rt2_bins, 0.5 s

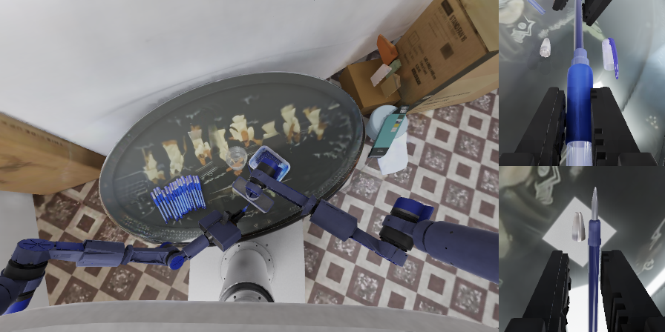R 286 -13 57, -1 0 -100, -58 -81 1, 12. L 222 32 54, 55 -70 -45, -51 -71 49, 10. Base. Head 0 76. Camera 216 0 932, 22 0 -97, 2 -100 0

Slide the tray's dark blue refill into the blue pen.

0 134 123 127 128 128 128 222 128 128 128 128 128 128 255 128 128 128 128 128
